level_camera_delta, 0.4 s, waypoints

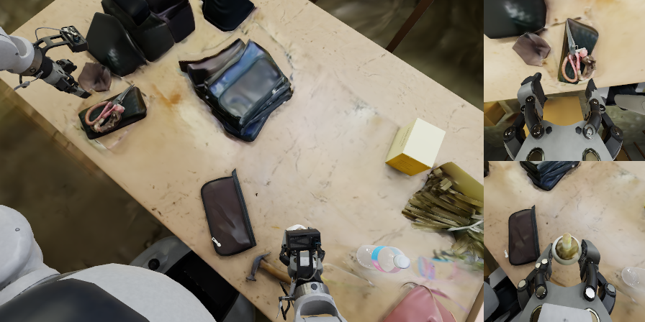R 138 753 21, -5 58 81, 100 0 6, 51. L -457 724 423, 19 97 18, 66 1 -75, 77. Camera 891, 0 96 27, 100 0 0

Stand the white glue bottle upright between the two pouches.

R365498586500455500481 L500500500500500500501
